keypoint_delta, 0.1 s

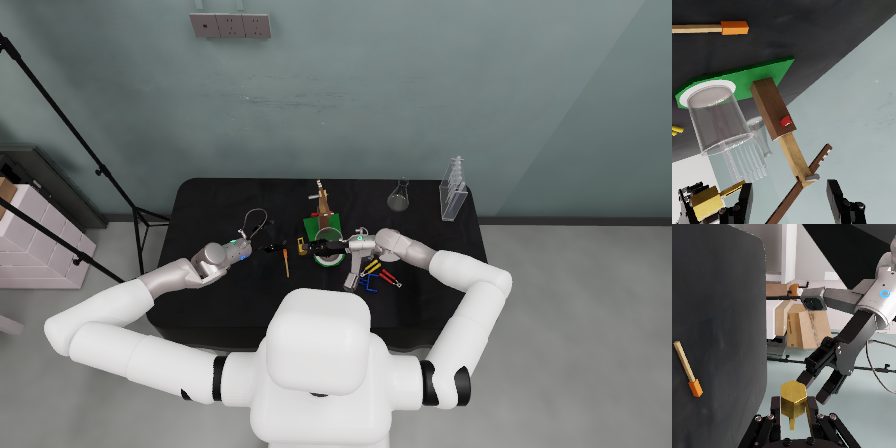R -72 1062 554, -98 21 5, -21 -98 -2, 24. L -170 1041 599, 55 53 65, -54 -38 76, 68. Camera 1243, 1 85 52, 100 -2 0

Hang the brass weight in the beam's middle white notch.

R501502505493469490504515492 L487497497524507489525487470
